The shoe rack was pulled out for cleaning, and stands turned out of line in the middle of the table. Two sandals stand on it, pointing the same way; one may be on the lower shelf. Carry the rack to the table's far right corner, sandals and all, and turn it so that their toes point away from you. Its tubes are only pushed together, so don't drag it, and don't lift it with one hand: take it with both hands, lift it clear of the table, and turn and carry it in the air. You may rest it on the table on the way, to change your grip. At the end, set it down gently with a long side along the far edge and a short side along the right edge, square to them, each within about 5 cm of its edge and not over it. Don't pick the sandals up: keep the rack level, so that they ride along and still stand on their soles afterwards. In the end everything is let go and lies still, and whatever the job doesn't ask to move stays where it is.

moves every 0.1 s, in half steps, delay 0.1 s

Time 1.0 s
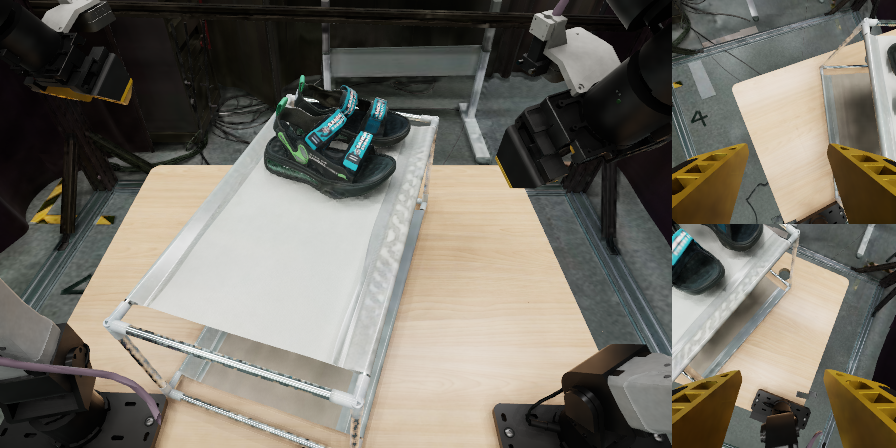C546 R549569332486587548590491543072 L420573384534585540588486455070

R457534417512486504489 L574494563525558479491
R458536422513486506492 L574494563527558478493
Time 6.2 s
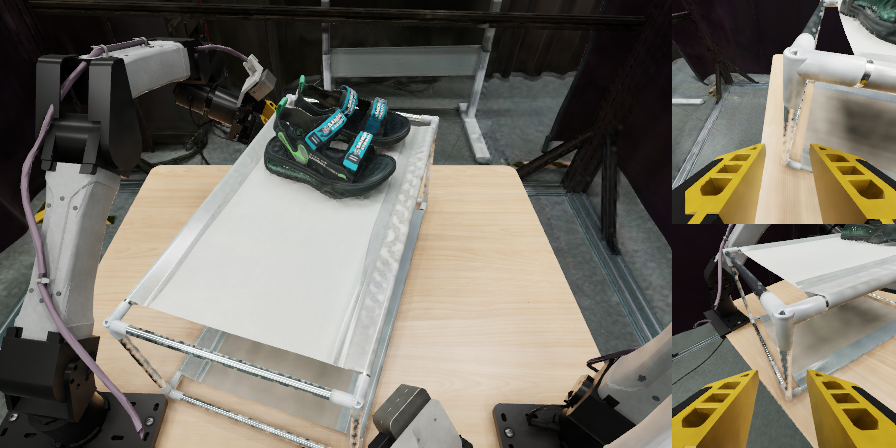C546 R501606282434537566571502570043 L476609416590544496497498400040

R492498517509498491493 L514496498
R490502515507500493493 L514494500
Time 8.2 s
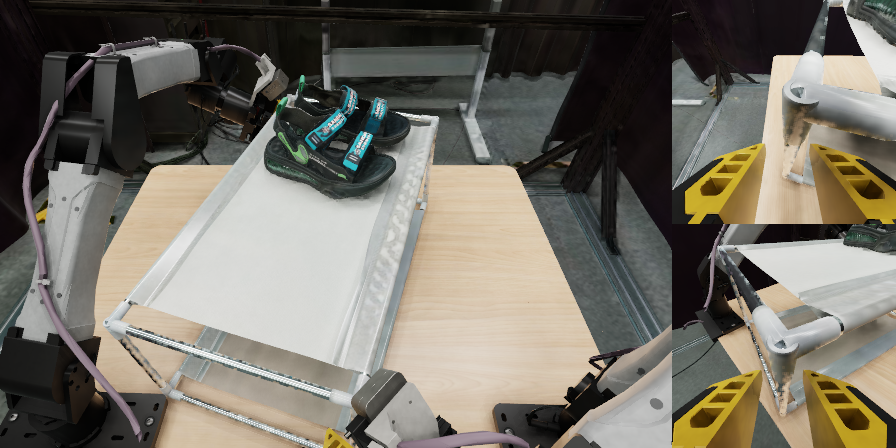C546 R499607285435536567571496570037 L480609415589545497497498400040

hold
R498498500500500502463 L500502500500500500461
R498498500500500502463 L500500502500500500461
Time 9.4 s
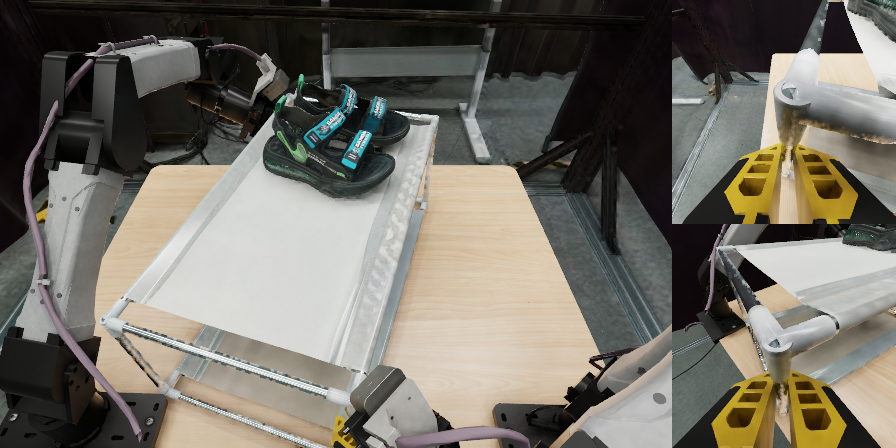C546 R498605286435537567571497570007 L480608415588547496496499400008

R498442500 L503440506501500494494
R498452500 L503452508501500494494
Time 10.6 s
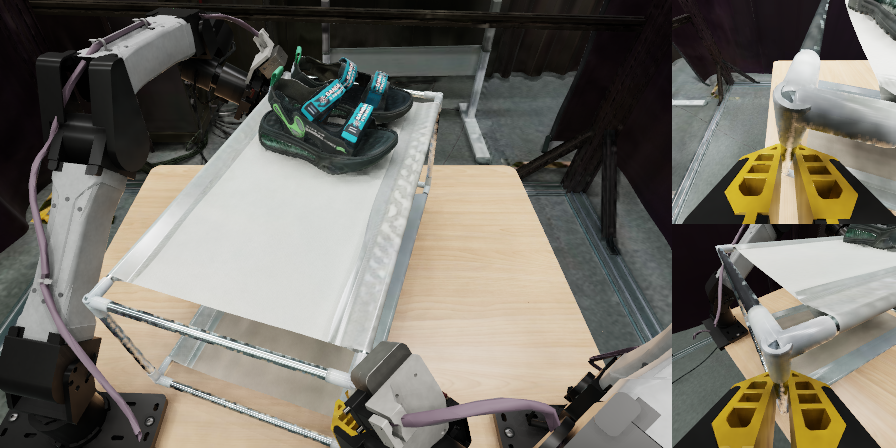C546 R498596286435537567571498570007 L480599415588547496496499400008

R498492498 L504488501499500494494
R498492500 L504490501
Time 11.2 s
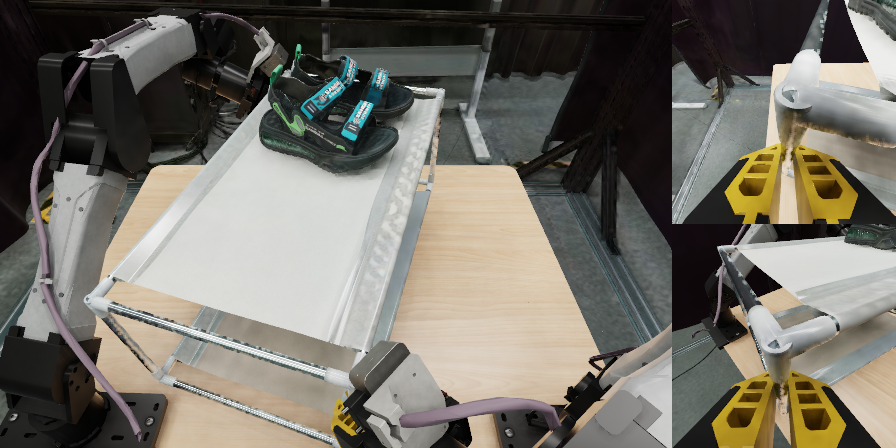C546 R499596286436537567571496571007 L480598415589546496496500400008

R498494498
R498494500
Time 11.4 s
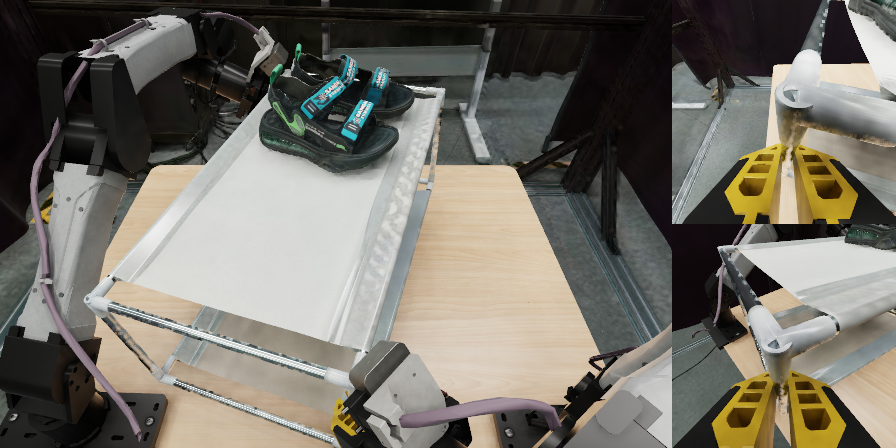C546 R499596286436537567571496571007 L481598415589545496496499400008

R500496500
hold
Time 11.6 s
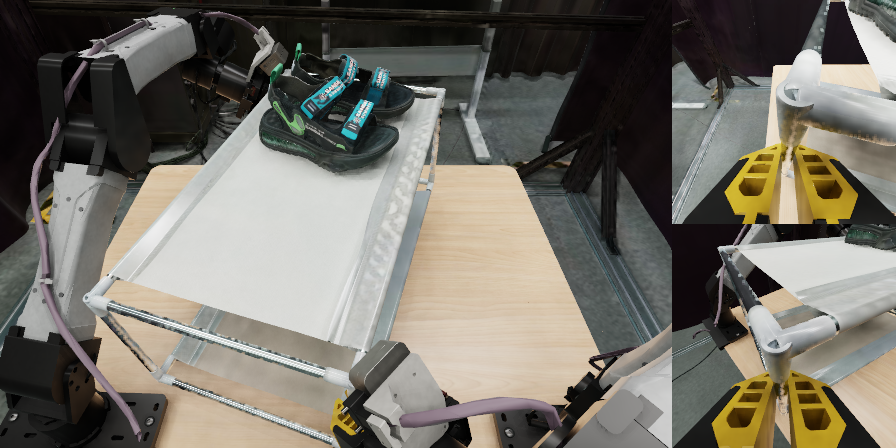C546 R498595286435537567571496571007 L481598415589545496496499400008

hold
R501498504 L492502503
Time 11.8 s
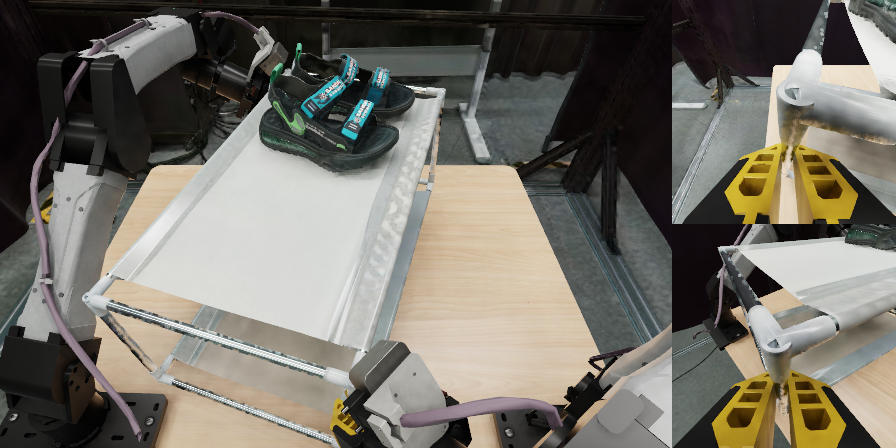C546 R498595286435537567571496571007 L481598415589545496496499400008

R503500508 L485502506500496500494
R509502521502502500494 L464502513500490500494
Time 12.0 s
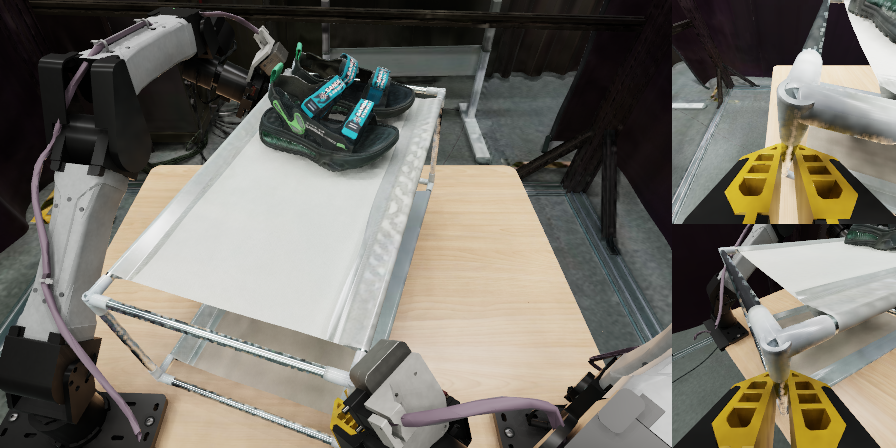C546 R498595286435536567571497571007 L481598415589545496496498400008

R515508534 L445504521502486500494
R525514552503502494494 L416500527502478502494
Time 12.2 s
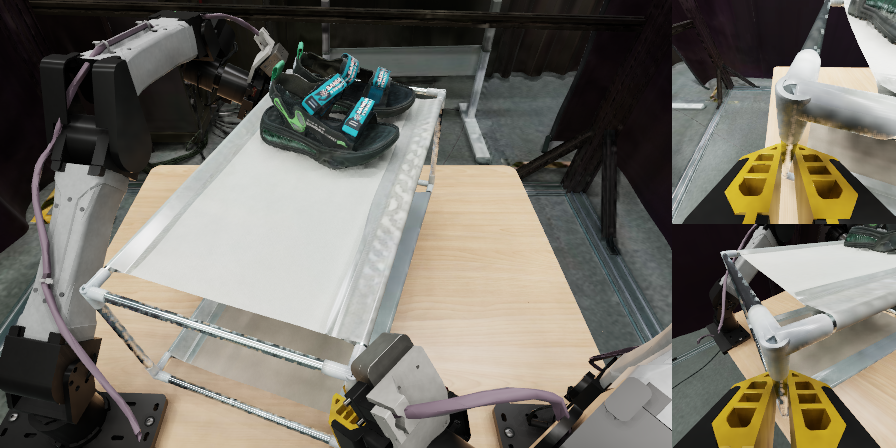C546 R498593287434535566571501571007 L480600416590543496498496400008

R533520565505504491494 L395486532506474503494
R530522559508502489494 L399474526509474505494
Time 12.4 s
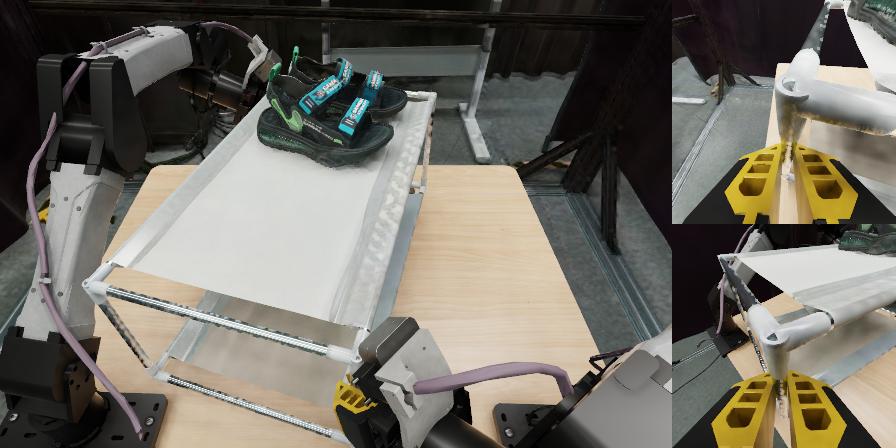C546 R499592290434535566571503570008 L476603418590543499502493400008

R534526563508502487493 L400460524513474506494
R537532566508500485493 L400456523515472506494
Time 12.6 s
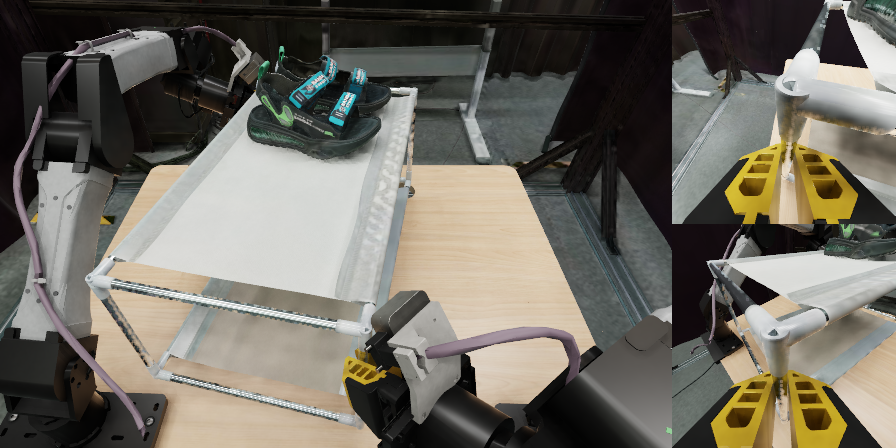C546 R501591295434534567572503569008 L469604420590543504508492401008

R539532570506498485493 L394460522513470508494
R542534574504498484493 L391466515511468510494
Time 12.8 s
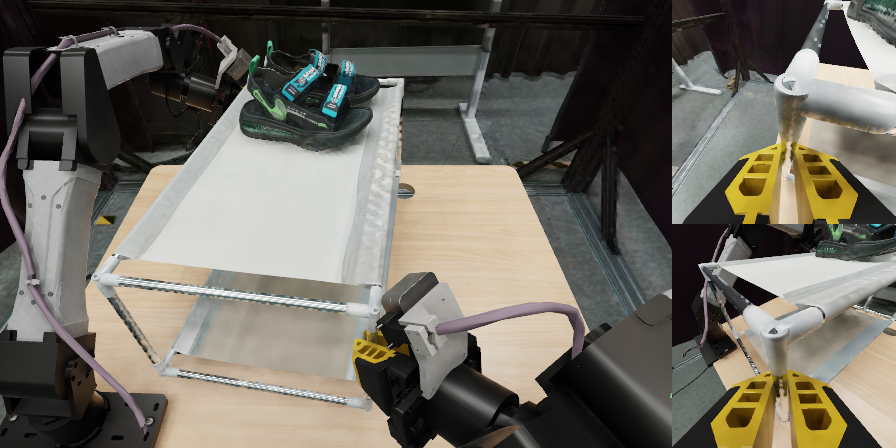C546 R504591302435532569573503568008 L461603423590542513517493402008

R544538577502496482493 L393466512511468510494
R542542572503494480493 L398464506511468510494
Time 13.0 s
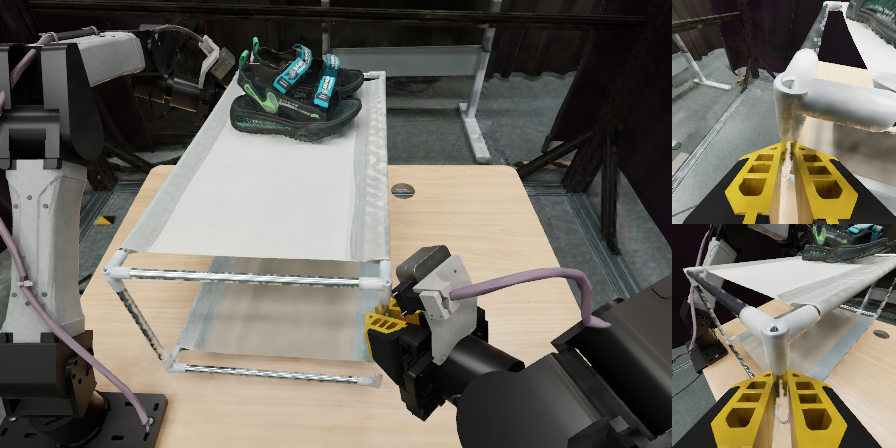C546 R507590307435531570574503567008 L455603425589542518524492403008

R541544570501492480493 L407464499512468512494
R537546568501488480493 L414464494512468512494
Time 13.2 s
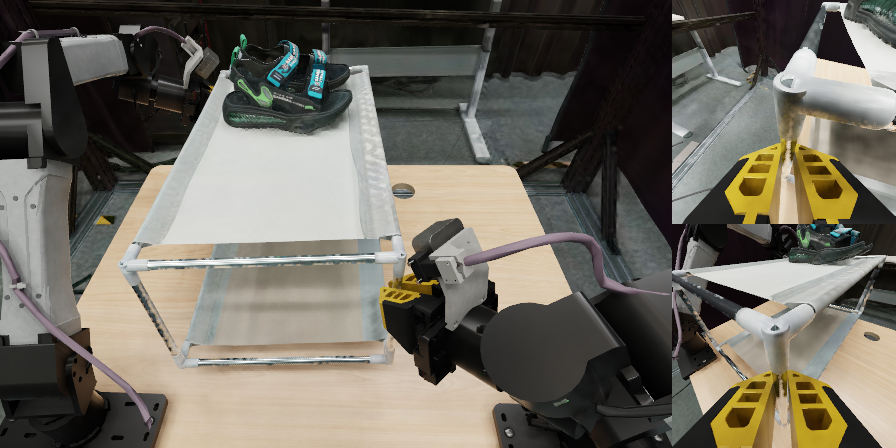C546 R511590314437531571575503566008 L448603426587542526532492406008

R534548563499486482493 L418464491511468512494
R530546559499482482493 L425466486509468511494
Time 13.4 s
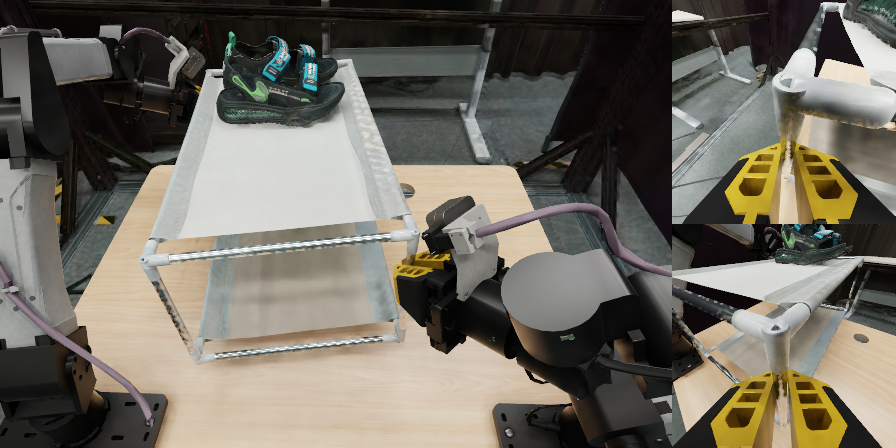C546 R516590321438531573577502564008 L442602427584542533540492409008

R527546554496478483493 L432470482508468513494
R523546550496476483493 L434472481508468513494
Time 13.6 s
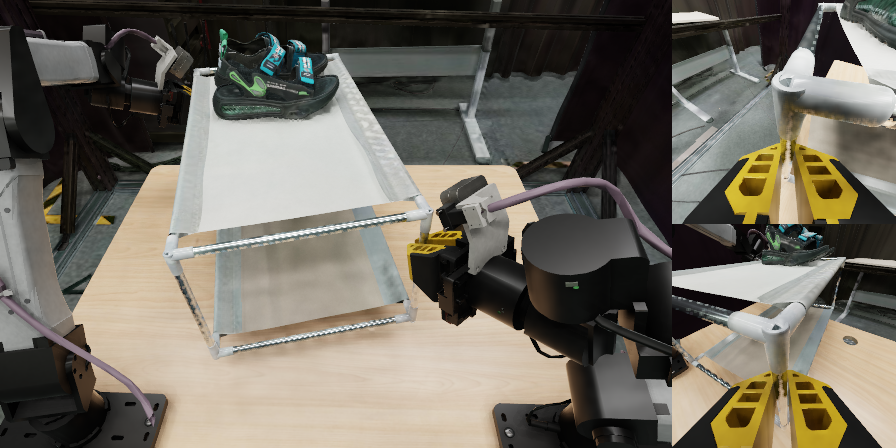C546 R521590331441530575579501562008 L435602426581542541548493413008

R518546547494472485493 L441474478506468513494
R516546547494470487494 L443476474506468513494
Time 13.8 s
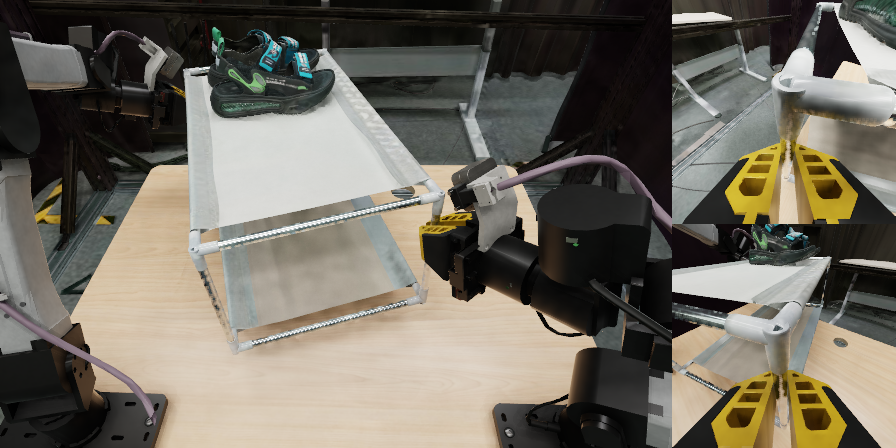C546 R525590337441531575579500562007 L432601425578542547554493416008

R516546547493470489494 L443478472504466513494
R518546545493470489494 L450480467504466513494
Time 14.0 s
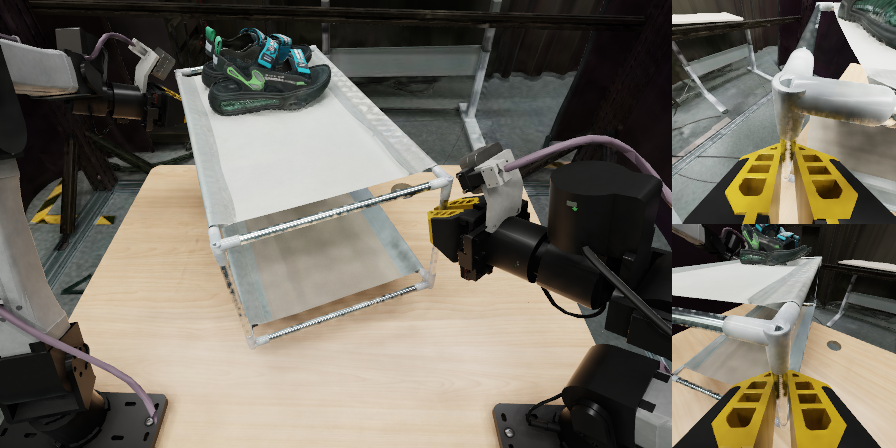C546 R528590343441531574578499563007 L428601424574542553560494421008

R520542545491470491494 L457480464504466513494
R522538547493472493494 L461480462504464513494
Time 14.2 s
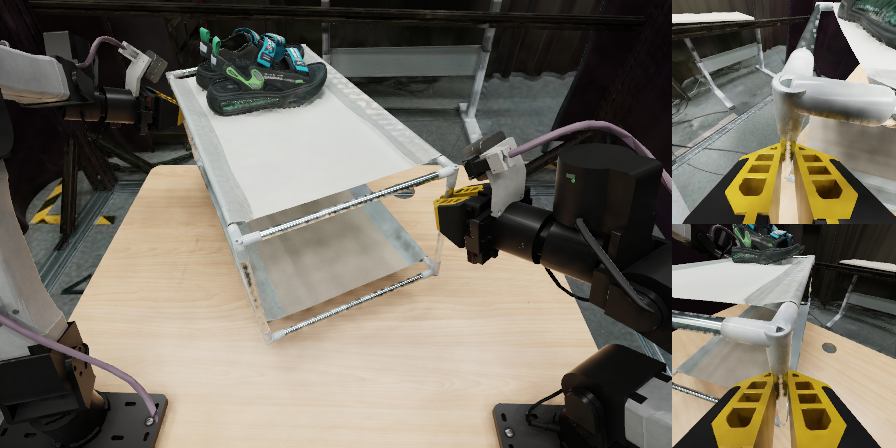C546 R531591348440532573577499564007 L426601422570543557565494424008

R523528550495472493494 L467476461504464513494
R525520550497472495494 L472472458505464511494
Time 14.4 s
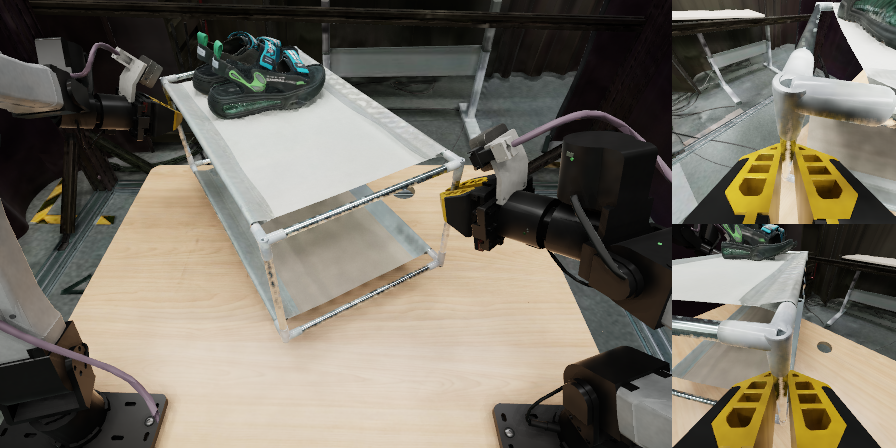C546 R535593355439535571576499566007 L423602419564544563572495431008

R527512550500472498494 L476470456503464510494
R527508552502474498494 L482472453503464508494
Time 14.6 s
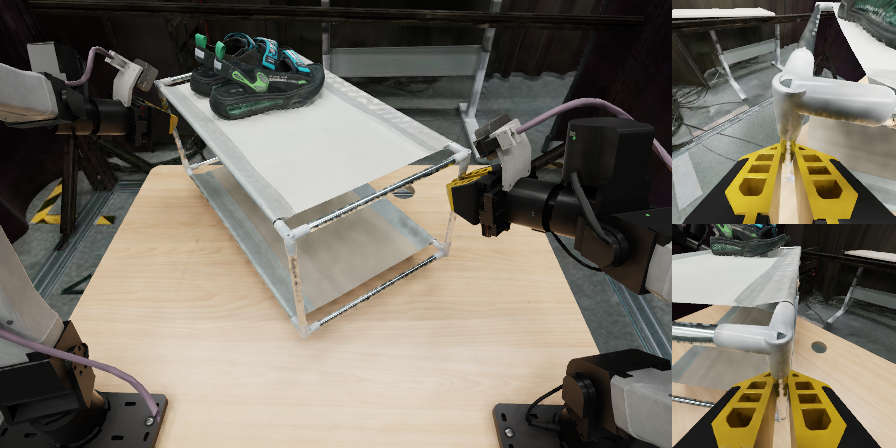C546 R538594359438536569574500567007 L422602416560545566576495435008

R531506555502474500494 L488474452505464509494
R533502555504476501494 L491476450505462507494
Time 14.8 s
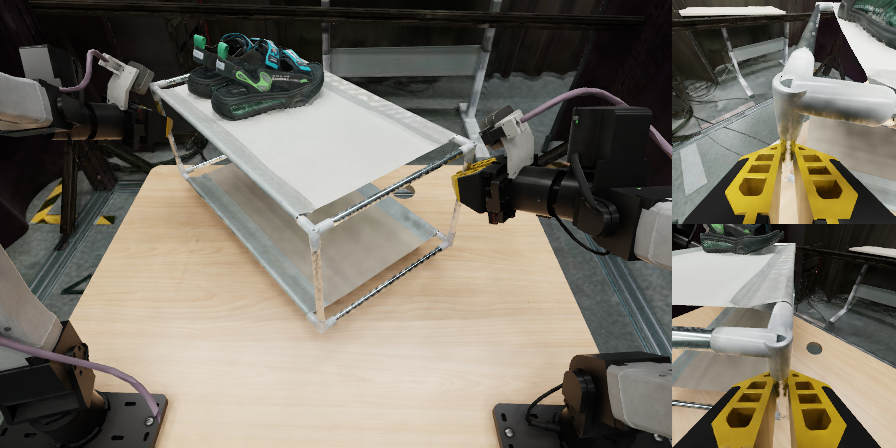C546 R541595366435538566571500570007 L420602412553546572582496442008

R536500558506478501494 L499478447503462506494
R540498560506480501494 L505480446503460506494
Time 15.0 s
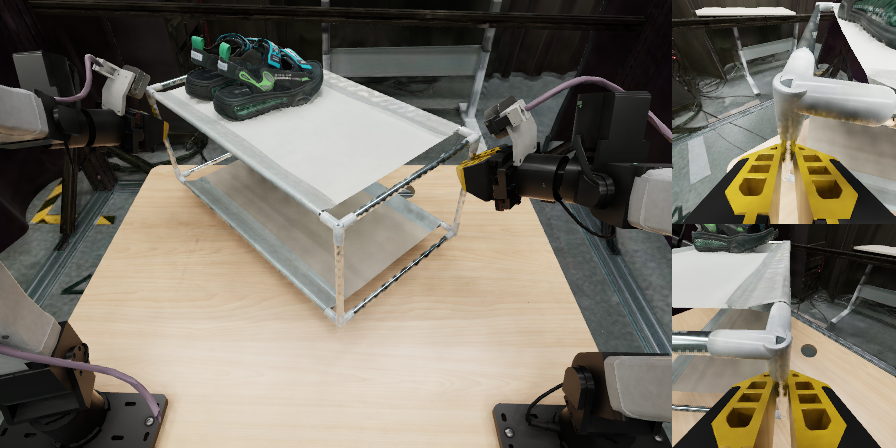C546 R544595371434538564570501572007 L420601409548545575585496447008

R542496560506482503494 L510484445503460506494
R542496560506480503494 L516486442501460506494
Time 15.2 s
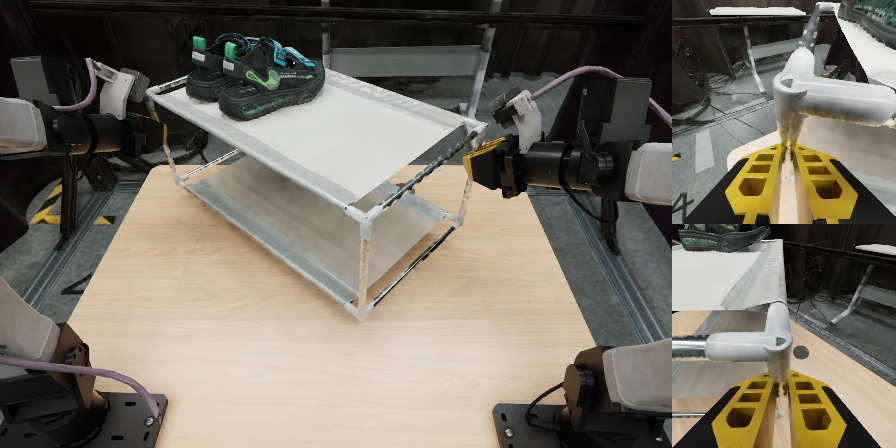C546 R549596378433539563568501573008 L422600404540546579590497456008

R542494560508478503494 L521488436501460506494
R542492560509478505494 L523488437503460506494
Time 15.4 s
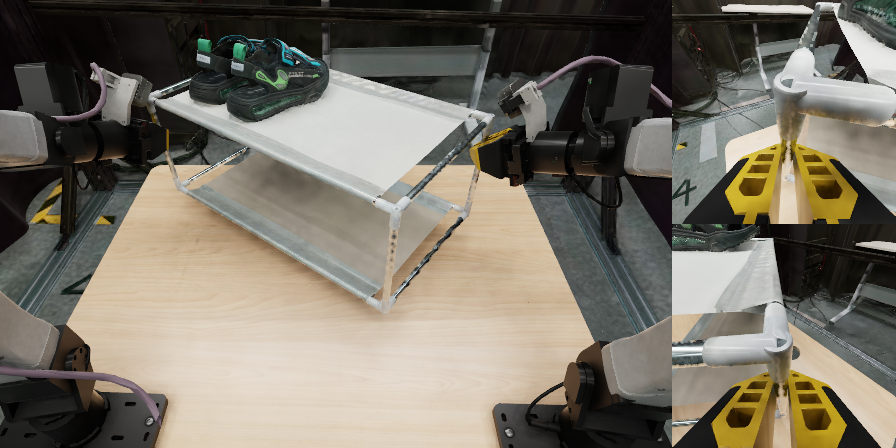C546 R553596385432541561567502574008 L424601399534548581593497464008

R542488558511476506494 L531486434505460507494
R542486558513476506494 L536488430507458507494
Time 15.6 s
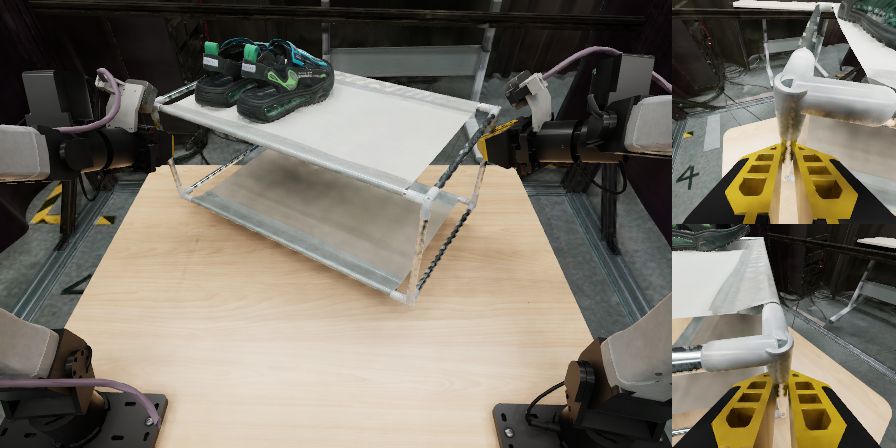C546 R556597389431542560566502575008 L427601395528548583595497469008

R539484556513476508494 L536486432507460507494
R533486551513474508494 L536488432507460509494
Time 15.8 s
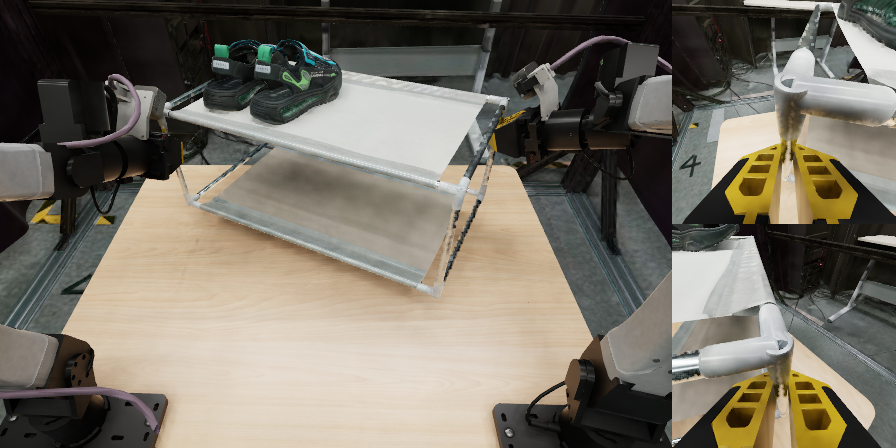C546 R563597397431543558565502576008 L433600388520549585598497479008

R530484547515472510494 L535488434509460509494
R526482544516472512494 L533486434511460512494
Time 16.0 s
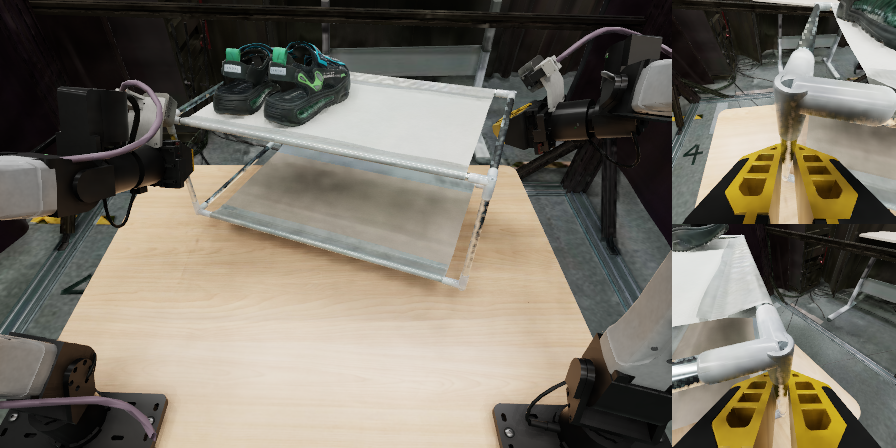C546 R566597400431545556564502577008 L437601385515550585599496485008

R521480539518472515494 L531482436512460512494
R517476537518470517494 L529480437512460512494
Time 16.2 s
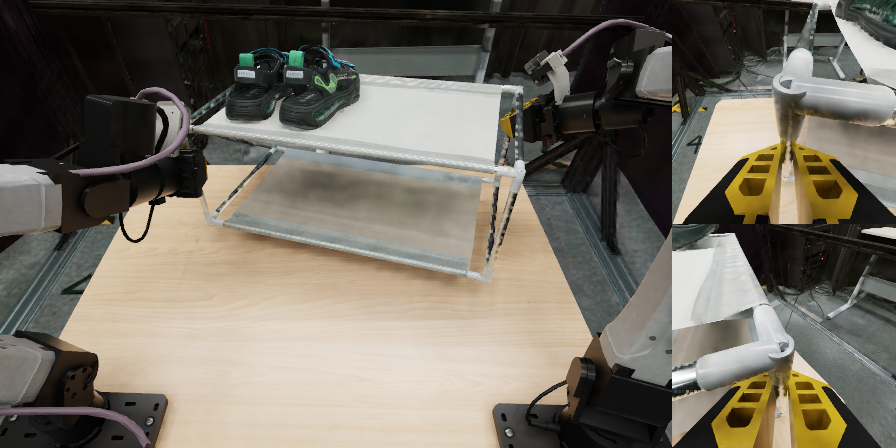C546 R570598405430546554562502578008 L443601379509551585600497491008

R513474534520470519494 L528478441514460512494
R512472532521470521494 L527470447518460513494
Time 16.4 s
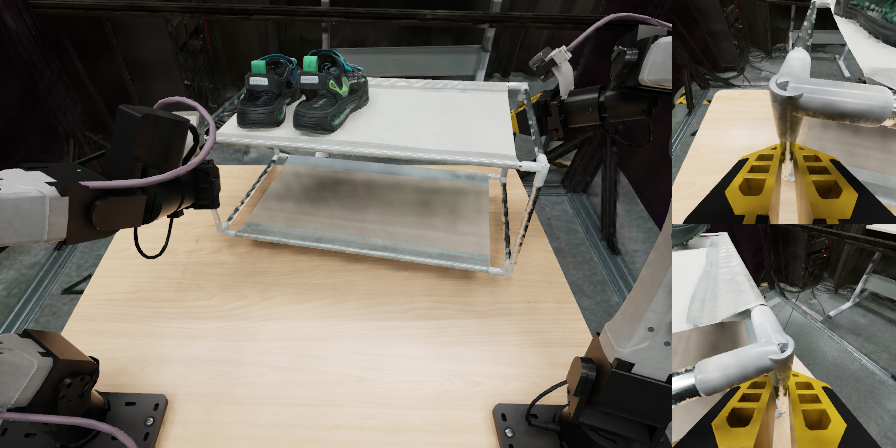C546 R574599409428548550559503581007 L449603372503553584600496499008

R516466532523474523494 L533460454520460515494
R512466528521476523494 L527460463520464515493
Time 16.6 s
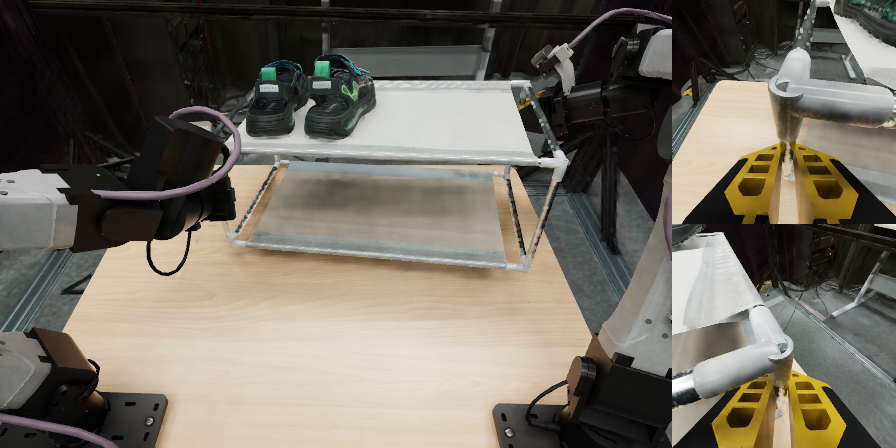C546 R576599412427548548556503583007 L453603368498554584600497504008

R509482525521478523494 L522474469522466515493
R503494521521480525494 L515484476526470516493
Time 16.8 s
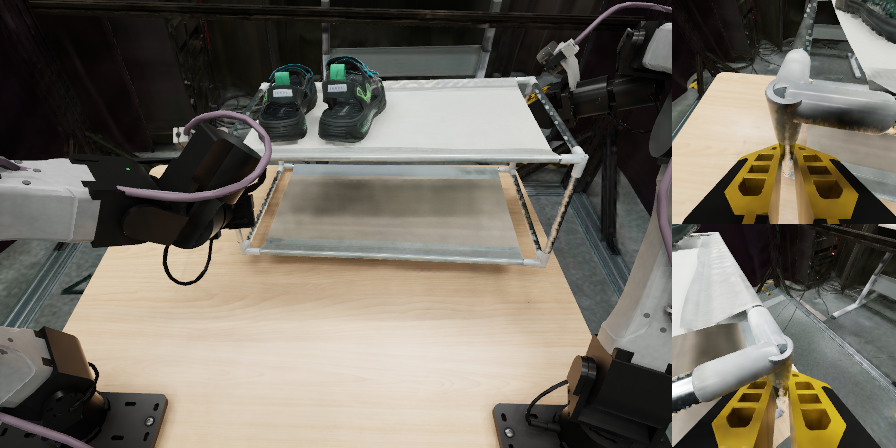C546 R579599414426549546553502585007 L459604364493556583600497510008

R498496512519482525494 L504482484526474516493
R497506506515486526494 L495486493526480516493
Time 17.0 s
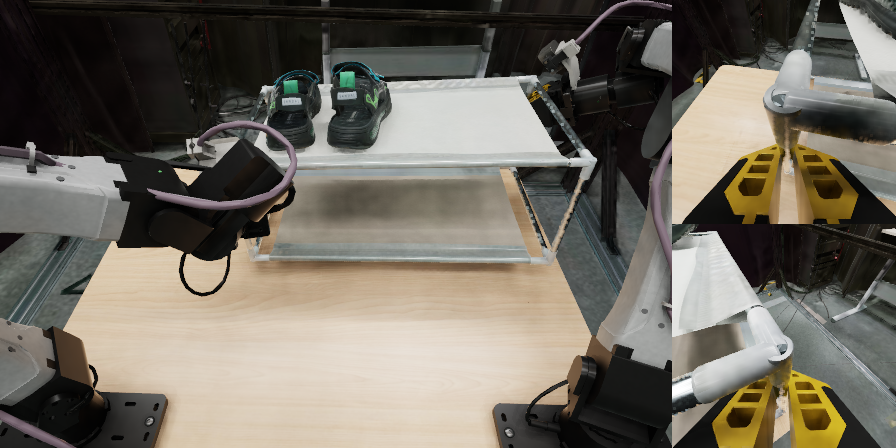C546 R580600417424547545550499586007 L462606361489556582599498515008

R496512501511490524494 L490486499526484518493
R496520499507492525494 L488488500526488520494
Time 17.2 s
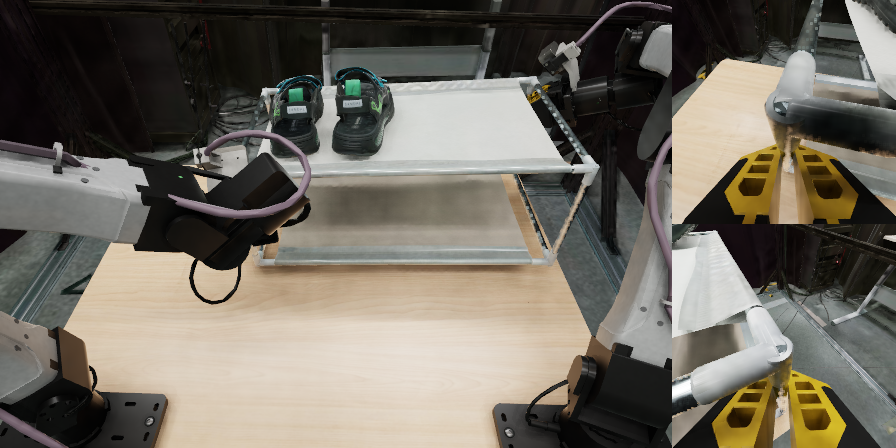C546 R580601417423546544548497588007 L463608359486556582598497519008

R496520497505492525494 L486484502526490520494
R496522497503494525494 L485484504524492519494
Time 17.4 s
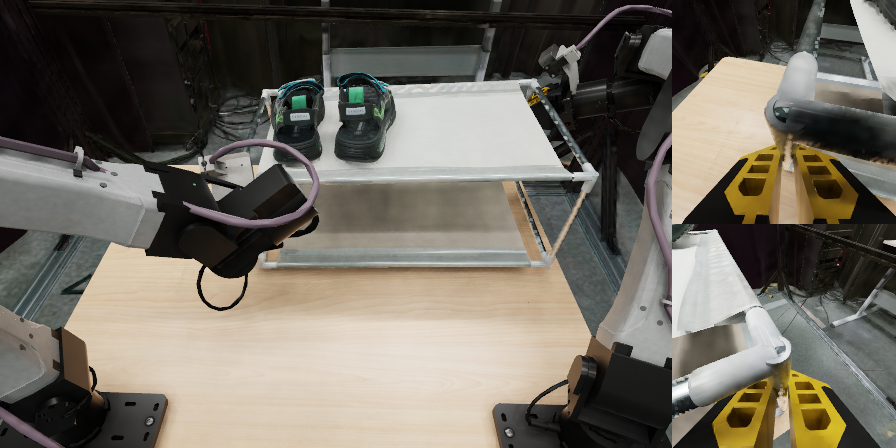C546 R581602418422545544547496588007 L464610359485555582598497520008

R496522497503494523494 L486488502522492519494
R497522495501494522494 L486492502520492519494
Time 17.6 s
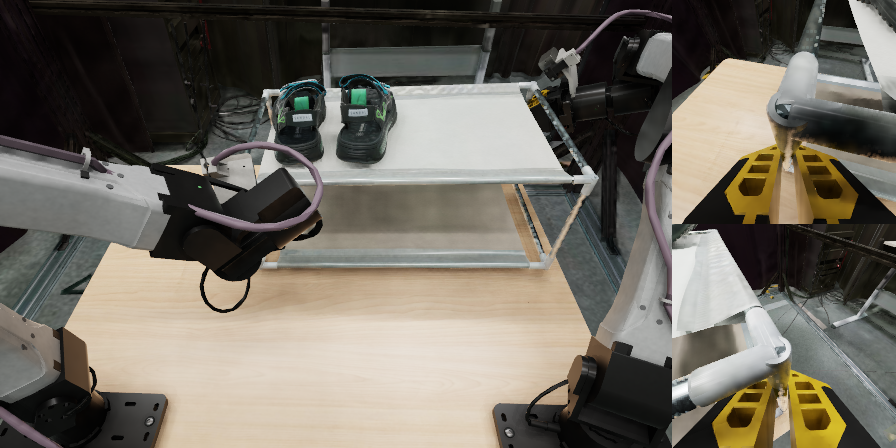C546 R581603418421544544547496588007 L465610359483553583598498521008

R496526497501494520494 L488498500518492519494
R495522495501494520494 L486500498516494516494
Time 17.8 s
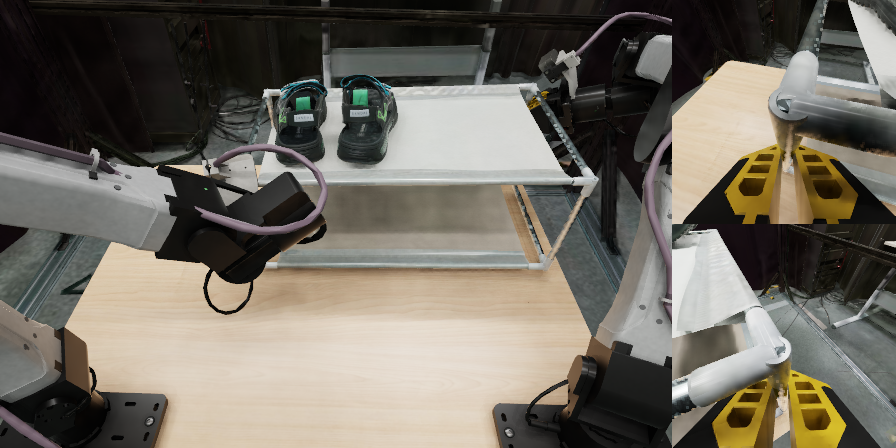C546 R581604419421543543547496588007 L465609359481551584597498523008

R495522495501494518494 L486502498514496516494
R495522495501494518494 L486506498512496516494
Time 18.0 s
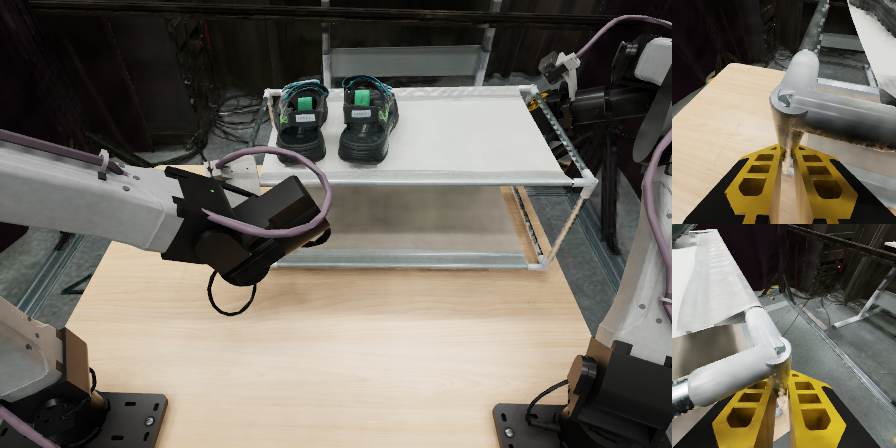C546 R581604419421543543546497588007 L465609359480550584597498524008

R495522495501496518494 L486506498512496516494
R495520493501496518494 L486506498510498516494
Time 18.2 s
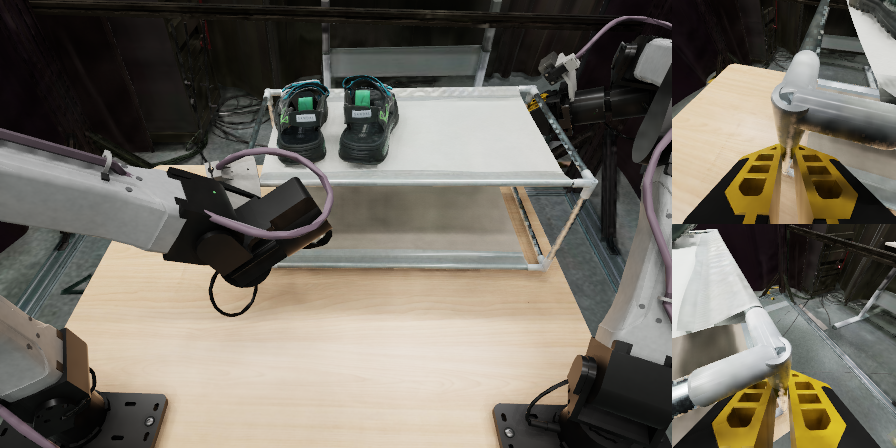C546 R581605419420542543546497589007 L465609359480549585597498524008

R495520493501496518494 L486506496508498515494
R493520491501496518494 L484506496508500515494
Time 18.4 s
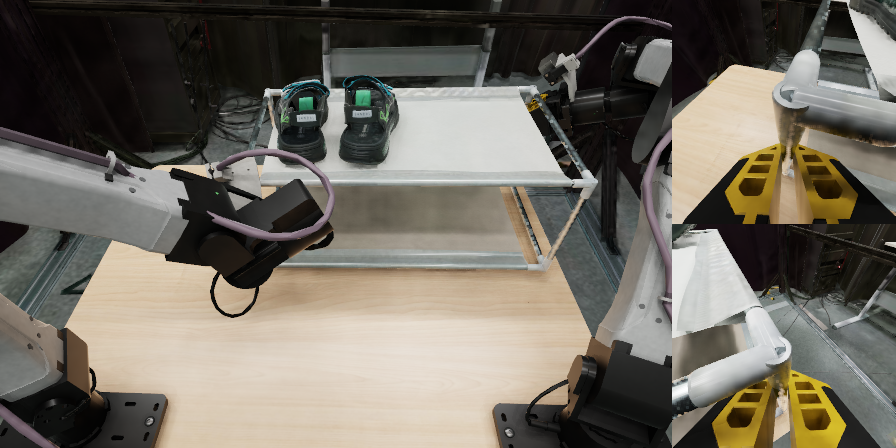C546 R581605419420542543546497589007 L465609359479548585597498525008

R493520491501496518494 L486506496508500515494
R493520491501496518494 L484506496508500515494
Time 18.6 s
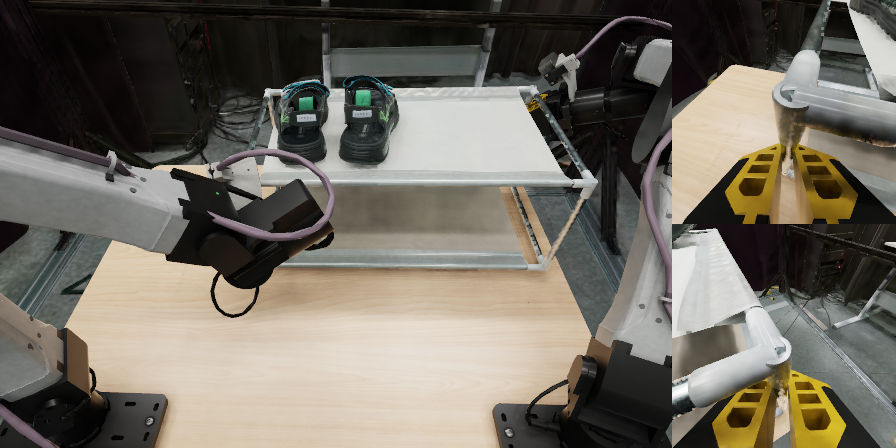C546 R581605419420542543546497589007 L465609359479548585597498525008

R493516491500496518494 L484508496508500515494
R491510493500496516494 L484508496506500515494
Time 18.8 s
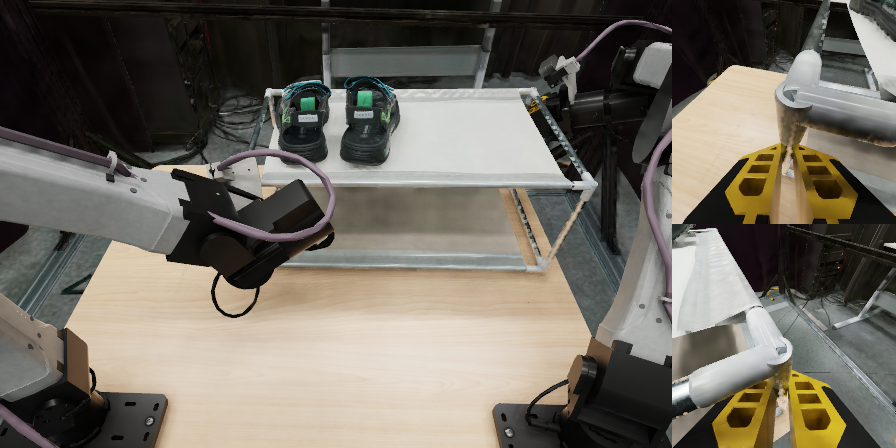C546 R582606419420541544546497588007 L465609359479548585597498525008

R491504493500496514494 L482508496506498515494
R489502494500496512494 L482508496506498515494
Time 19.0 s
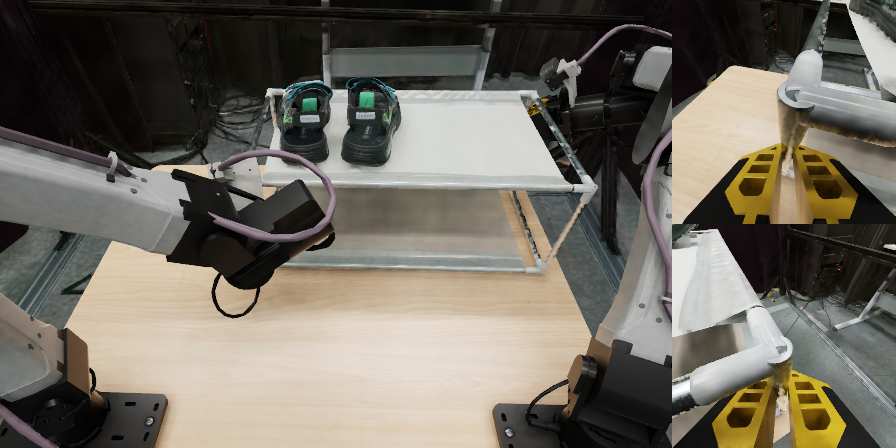C546 R582607419419540543546497589007 L466609359480548585597498524008

R491502495498496512494 L482508496506498515494
R494502497497498504514 L490504499503500506514
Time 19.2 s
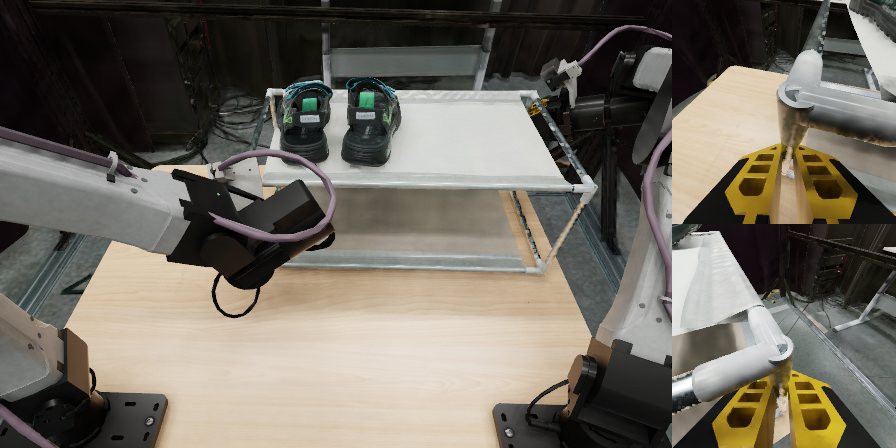C546 R582607419419539543546496589007 L466609359479548585597498524008

R500500502500500498510 L500500500500500500510
R500498502496502497526 L498498500500500502540
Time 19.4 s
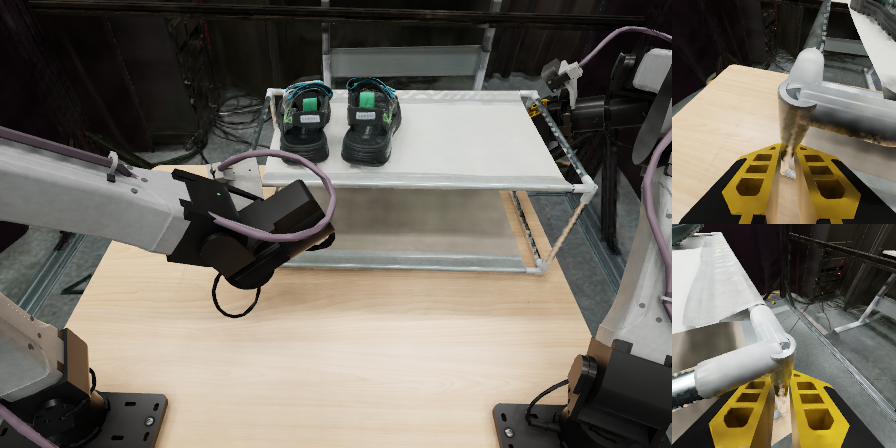C546 R582607419418538543545495589014 L466610359481550584597496524014

R502494500494504499518 L489488505509500511537
R502492500492504501509 L481484505514498518521
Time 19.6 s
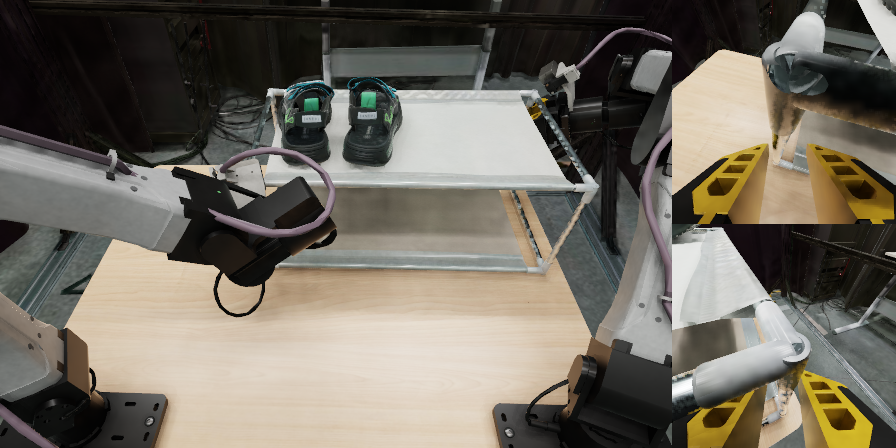C546 R581608419418539543544493590031 L469612358485555582597491523043

R502492500492506503500 L475480509515498522500
R502490500492506503500 L473478508517496523500
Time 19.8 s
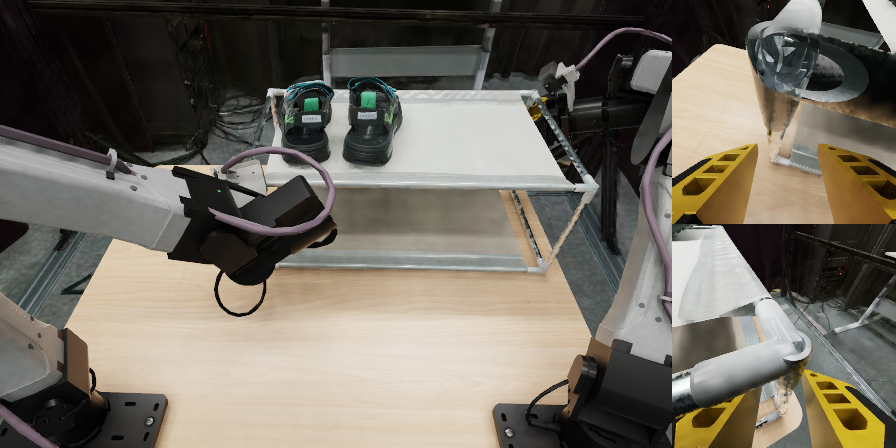C546 R581608419419539543544493590035 L470612358487557581597490523055

R502490500492506503500 L470478510519496525500
R502488498492504503500 L472476510519496523500
